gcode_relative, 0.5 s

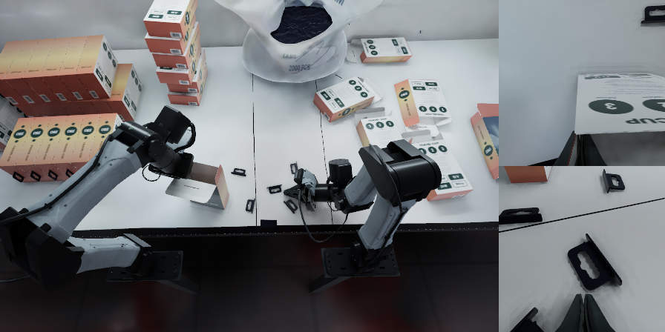R 219 -123 12, 20 89 -41, 97 -24 -4, 3. L 225 189 172, 25 -7 -96, -27 -96 0, 3. Camera -145 -9 851, 49 1 -87, -2 -100 -2

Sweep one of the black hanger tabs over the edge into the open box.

T1 G91 G1 X-0.3 Y-0.4 Z-0.3 A0.0 B0.0 C0.0 S2.8
T2 G91 G1 X-17.5 Y-19.6 Z30.6 A0.0 B0.2 C1.6 S1.2
